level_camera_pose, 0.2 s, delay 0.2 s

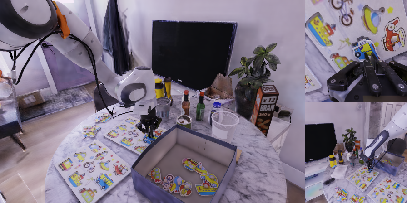R -46 556 672, 2 100 -1, 89 -1 45, 11. Camera 599, -3 48 88, 100 6 0
R489639418502600499589499545011

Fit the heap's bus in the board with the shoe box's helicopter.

R488640418500600500590500543000
